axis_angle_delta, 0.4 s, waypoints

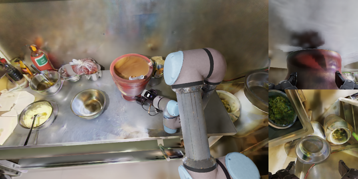R 375 -286 487, 50 -1 -87, -2 100 -3, 87. L 358 722 66, 45 76 -46, -86 51 0, 79. Camera -225 551 866, 59 22 -78, 33 -94 -2

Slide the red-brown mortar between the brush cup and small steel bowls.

right gripper: 8.7
left position: 1.7 3.3 0.2; rotation: 0.04 -0.05 -1.00 4.4; gripper: 7.9
